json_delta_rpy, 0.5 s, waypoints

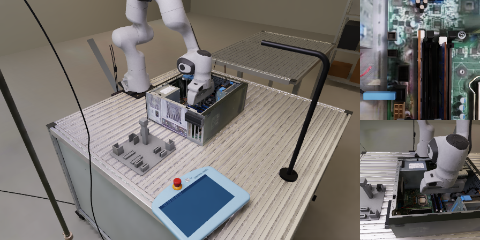R 459 150 75, 0 0 -100, 30 -95 0, 1. Camera 1346 -593 742, -69 47 -56, 56 83 1

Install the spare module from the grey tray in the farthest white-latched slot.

{"arm": {"position": {"x": -0.8, "y": -0.7, "z": -9.5}, "rotation": {"roll": 0.1, "pitch": 0.1, "yaw": 0.0}, "grip": 0.00}}
